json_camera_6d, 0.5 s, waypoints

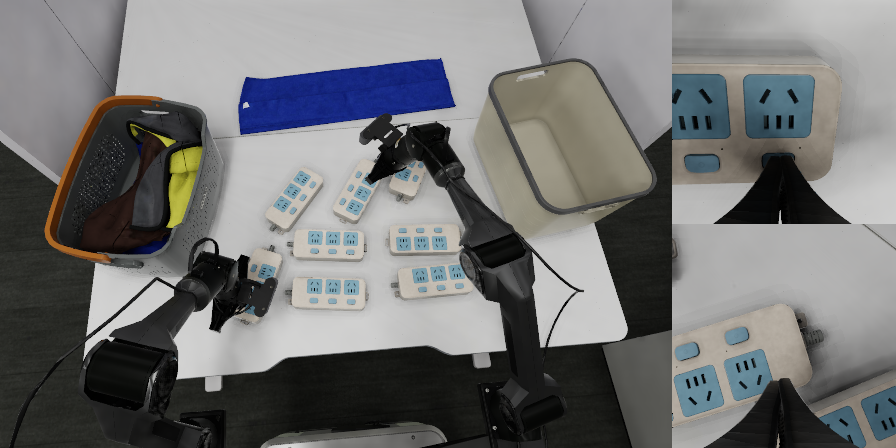R 108 -140 1042, -27 9 96, 72 -64 27, 0. L -218 169 973, -5 40 92, -30 87 -39, 0. Camera 1004, -2 -37 -93
{"right": {"position": [0.108, -0.140, 1.042], "rotation": [-0.640, -0.760, -0.110, 0.718, -0.643, 0.268], "gripper": 0.000}, "left": {"position": [-0.218, 0.169, 0.973], "rotation": [0.951, 0.298, -0.078, -0.304, 0.869, -0.391], "gripper": 0.000}}

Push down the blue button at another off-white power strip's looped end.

{"right": {"position": [0.081, -0.133, 1.039], "rotation": [-0.675, -0.720, -0.160, 0.669, -0.689, 0.278], "gripper": 0.000}, "left": {"position": [-0.218, 0.175, 0.977], "rotation": [0.951, 0.298, -0.080, -0.304, 0.859, -0.413], "gripper": 0.000}}
